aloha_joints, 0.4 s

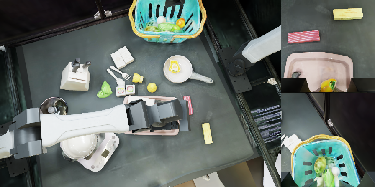R joints -55 82 72 -44 -17 -21, 278 -253 191, 34 55 -76, 85 -53 0, 44. L joints -12 141 119 -38 5 8, -91 -89 25, -16 -47 -87, -95 31 0, 22. Camera -116 -4 723, 21 -8 -97, -34 -94 0
[-0.208, 2.452, 2.069, -0.672, 0.082, 0.140, 0.30, -0.965, 1.428, 1.265, -0.766, -0.300, -0.374, 0.59]

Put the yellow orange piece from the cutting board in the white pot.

[-0.208, 2.452, 2.072, -0.676, 0.081, 0.140, 0.11, -0.965, 1.428, 1.265, -0.766, -0.300, -0.374, 0.61]
